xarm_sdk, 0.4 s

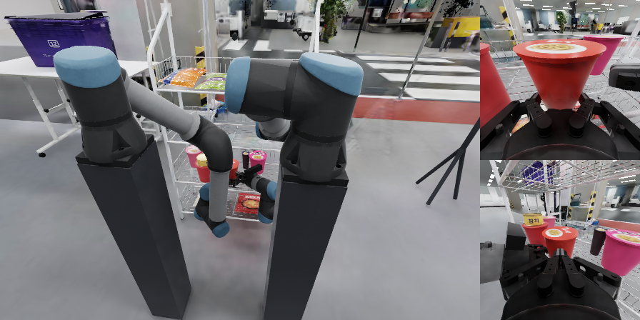R 491 2 -433, 68 68 -26, 71 -71 -1, 1. L 542 64 -509, 90 -18 -40, -20 -98 0, 77. Camera -466 -144 323, 82 12 -57, 14 -99 0
right.set_servo_cartesian([490.9, 1.8, -432.9, -178.7, -74.8, 43.8])
right.set_gripper_position(12)
left.set_servo_cartesian([542.2, 63.6, -508.9, -179.5, -66.1, -12.0])
left.set_gripper_position(766)

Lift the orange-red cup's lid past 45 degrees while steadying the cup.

right.set_servo_cartesian([498.2, 8.8, -421.6, -178.7, -74.8, 43.8])
right.set_gripper_position(4)
left.set_servo_cartesian([542.3, 63.5, -508.8, -179.6, -66.2, -11.9])
left.set_gripper_position(375)
